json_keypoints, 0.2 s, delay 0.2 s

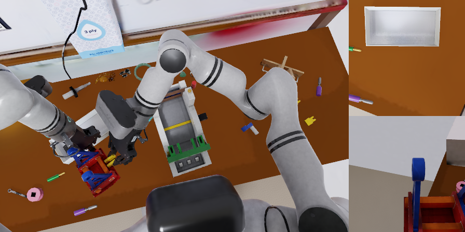R 222 136 290, -41 56 -72, 89 41 -19, 20. L 263 195 280, -16 -11 -98, 43 -90 3, 0. Camera 118 7 975, 25 -6 -97, -22 -97 0
{"right": {"points": [270.6, 68.3, 376.3, 203.8, 127.7, 293.8, 239.5, 144.0, 286.4]}, "left": {"points": [281.5, 207.7, 398.1, 266.9, 186.0, 280.6, 258.4, 204.1, 280.0]}}

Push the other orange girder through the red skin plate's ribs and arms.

{"right": {"points": [270.7, 68.1, 376.1, 212.7, 131.8, 292.0, 230.6, 140.0, 288.2]}, "left": {"points": [274.2, 204.6, 399.2, 259.2, 182.4, 281.8, 250.8, 200.5, 281.2]}}
